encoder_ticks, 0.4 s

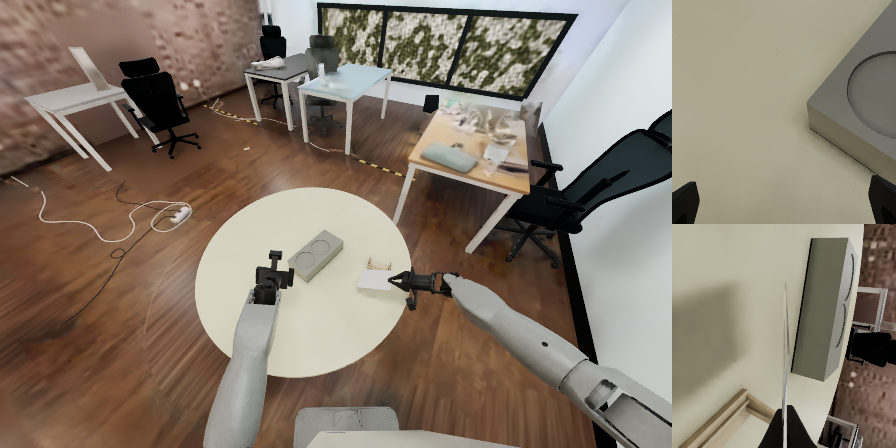R joints -16 -43 44 77 66 41 -6, 551 -162 120, 32 83 -46, 18 42 89, 2. L joints -6 8 0 -95 0 39 0, 587 285 133, 76 8 -64, -2 -99 -14, 89. Torso joints -127. Base. Camera 159 63 893, 66 -1 -75, -1 -100 1
1865,1554,2553,2925,2795,2520,1985,2,1975,2143,2043,966,2050,2493,2044,89,-127,0,0,2048

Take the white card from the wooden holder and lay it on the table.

1841,1567,2597,2865,2843,2508,1906,0,1975,2143,2043,966,2050,2493,2044,89,-127,0,0,2048
